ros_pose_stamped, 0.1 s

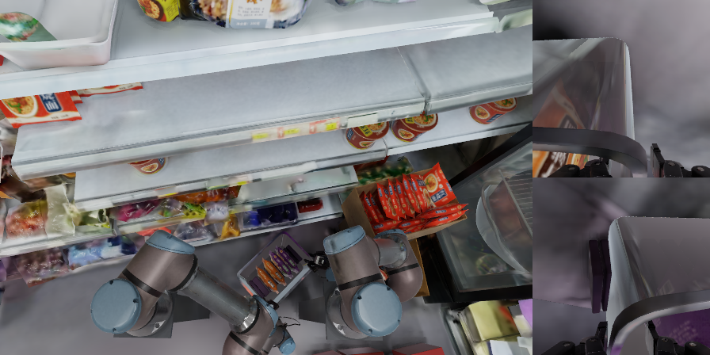R 278 -301 197, 34 66 -67, -76 61 22, 42. L 37 -38 185, 61 40 -68, -61 78 -10, 42. Camera -11 -29 1934, 41 -1 -91, 1 -100 2
right_pose: {position: {x: 0.2783, y: -0.3006, z: 0.1974}, orientation: {x: -0.357, y: 0.841, z: 0.261, w: 0.311}}
right_gripper: {position: 0.0415}
left_pose: {position: {x: 0.0372, y: -0.0381, z: 0.1849}, orientation: {x: -0.318, y: 0.860, z: 0.086, w: 0.389}}
left_gripper: {position: 0.0420}

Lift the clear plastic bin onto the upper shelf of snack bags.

right_pose: {position: {x: 0.2793, y: -0.3014, z: 0.1931}, orientation: {x: -0.356, y: 0.842, z: 0.258, w: 0.313}}
right_gripper: {position: 0.0422}
left_pose: {position: {x: 0.0352, y: -0.0402, z: 0.1848}, orientation: {x: -0.313, y: 0.859, z: 0.086, w: 0.397}}
left_gripper: {position: 0.0416}
